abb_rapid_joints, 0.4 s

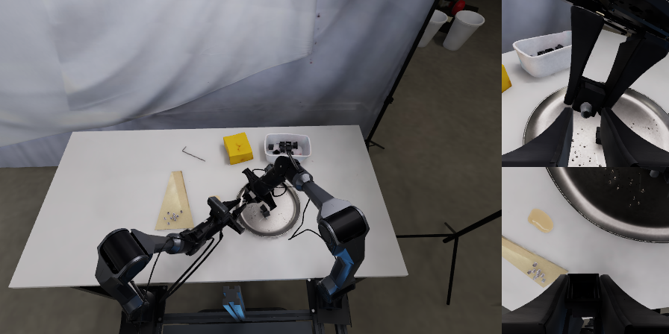R joints 29 103 -73 36 59 56, 307 -58 147, -2 54 -84, -77 -55 -33, 24. L joints -52 102 -31 -1 -52 1, 284 -28 146, 65 -72 -24, -75 -67 1, 21. Camera -117 -44 1026, 53 -3 -85, -6 -100 0
T_ROB_R: MoveAbsJ [29.3,103.0,-72.9,35.8,59.1,56.1], vmax, fine, tool0;
T_ROB_R: g_MoveTo 23.8;
T_ROB_L: MoveAbsJ [-51.8,101.6,-31.1,-1.3,-51.8,0.7], vmax, fine, tool0;
T_ROB_L: g_MoveTo 20.7;

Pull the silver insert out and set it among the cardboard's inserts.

T_ROB_R: g_MoveTo 0.0;
T_ROB_L: MoveAbsJ [-51.9,103.5,-33.2,-1.6,-51.8,1.1], vmax, fine, tool0;
T_ROB_L: g_MoveTo 21.2;
